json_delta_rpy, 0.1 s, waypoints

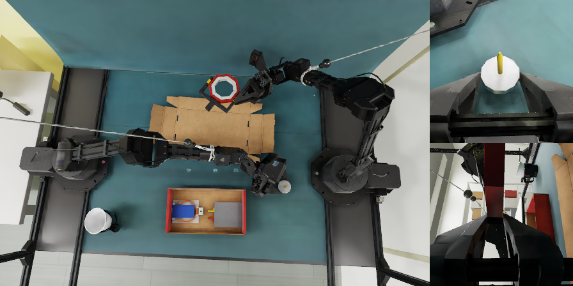R 209 -86 178, -57 82 3, 0 3 -100, 15. L -45 -257 33, -37 -76 -53, -90 44 0, 46. Camera -151 -23 1026, 24 1 -97, 5 -100 0

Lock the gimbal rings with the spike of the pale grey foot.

{"right": {"position": {"x": -0.4, "y": -0.2, "z": -0.5}, "rotation": {"roll": -0.3, "pitch": 0.1, "yaw": 0.3}, "grip": 0.00}, "left": {"position": {"x": 21.0, "y": -19.0, "z": 100.0}, "rotation": {"roll": -11.5, "pitch": -0.4, "yaw": 7.9}, "grip": 0.00}}
